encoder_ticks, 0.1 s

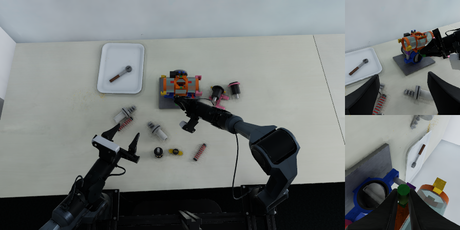R joints 34 109 -51 -40 -30 -82, 371 -4 106, 54 69 -49, 2 57 82, 14. L joints -36 36 -6 -26 -14 24, 220 177 210, 86 -46 -23, -47 -88 1, 73. Camera -5 42 993, 34 -2 -94, -3 -100 1
2433,3284,1473,1597,1708,1118,14,1642,2463,1982,1754,1894,2324,73

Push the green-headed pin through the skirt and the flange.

2429,3288,1458,1576,1718,1134,0,1642,2463,1982,1754,1894,2324,73
